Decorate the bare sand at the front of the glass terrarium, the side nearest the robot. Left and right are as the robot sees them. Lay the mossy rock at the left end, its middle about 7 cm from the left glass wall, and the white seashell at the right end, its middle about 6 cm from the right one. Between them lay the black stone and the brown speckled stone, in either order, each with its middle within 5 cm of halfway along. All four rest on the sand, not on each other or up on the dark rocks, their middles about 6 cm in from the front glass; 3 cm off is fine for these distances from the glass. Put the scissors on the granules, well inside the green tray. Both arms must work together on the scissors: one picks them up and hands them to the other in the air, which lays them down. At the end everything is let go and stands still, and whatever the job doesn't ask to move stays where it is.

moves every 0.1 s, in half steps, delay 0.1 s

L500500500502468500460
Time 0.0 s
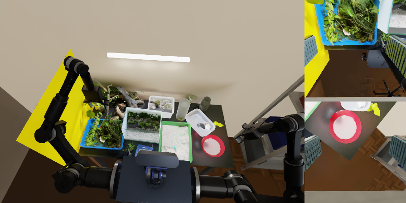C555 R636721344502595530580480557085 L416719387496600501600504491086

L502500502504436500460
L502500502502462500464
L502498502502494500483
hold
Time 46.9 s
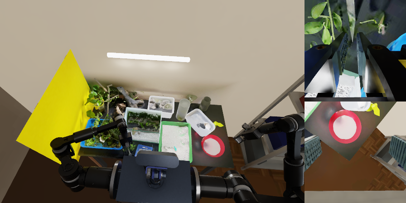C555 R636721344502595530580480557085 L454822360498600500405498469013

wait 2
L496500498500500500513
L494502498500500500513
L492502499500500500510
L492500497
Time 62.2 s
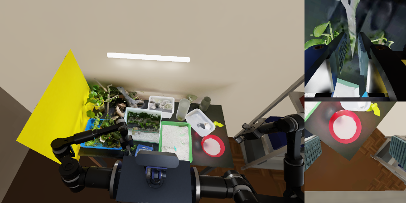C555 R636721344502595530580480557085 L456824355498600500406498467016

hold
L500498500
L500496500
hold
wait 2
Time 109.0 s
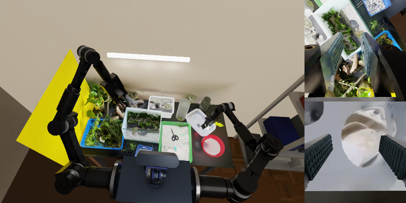C555 R625821403502600506588495546058 L461698383526597498436516425025

R500500500500500500491
R500500500500500500491
R500500500500500500491
R500500500500500500491
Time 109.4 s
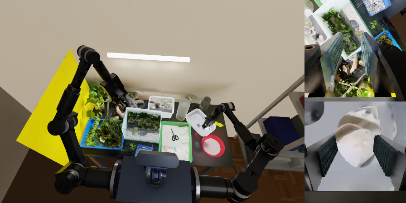C555 R625821403502600506588495546046 L461698383526597498436516425025

R500500500500500500491
R500500500500500500491
R500500500500500500491
R500500500500500500495
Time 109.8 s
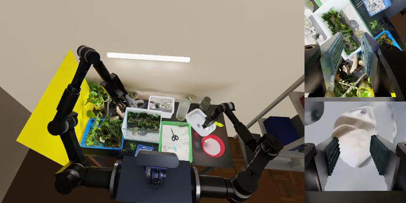C555 R625821403502600506588495546037 L461698383526597498436516425025

R500500500500500500495
R498472498500500500495
R496446498500500500506
R480422497500502500500
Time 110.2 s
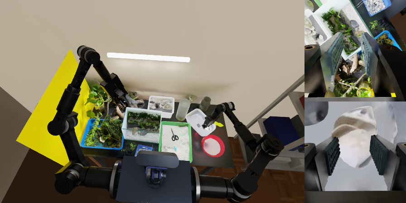C555 R624818403502600506588495547037 L461698383526597498436516425025

R465408492500504500500
R443412490502508502500
R429424489502510502500
R421432488500510502500
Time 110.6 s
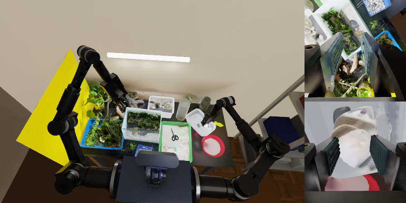C555 R616801401502600506591496542037 L461698383526597498436516425025

R417436488502510502500
R415438486502510502500
R417438486500510502500
R451462491
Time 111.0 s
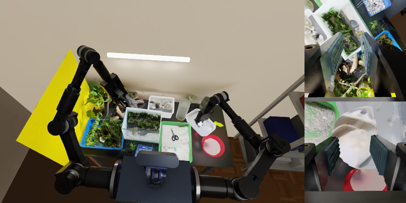C555 R599787398501600507594497533037 L461698383526597498436516425025

R486488499
hold
hold
hold
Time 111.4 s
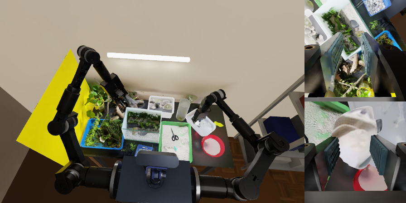C555 R594784397500600507594497533037 L461698383526597498436516425025

hold
R492498503
R469488508502504500500
R435474515502508502500
R405460517502512506500
R379450517502516506500
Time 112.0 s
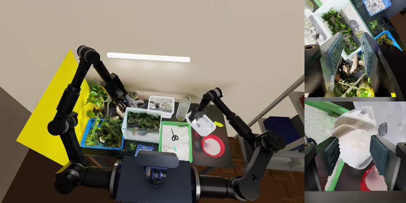C555 R583779400499600508597499526037 L461698383526597498436516425025

R358444510502516506500
R341442497500516506500
R334440484500518504500
R329442468500520504500
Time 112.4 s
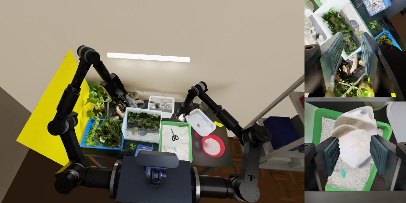C555 R556769400496600509599502513037 L461698383526597498436516425025

R334448454500518502500
R345456443500516502500
R361466436502516500500
R381474436500514500500
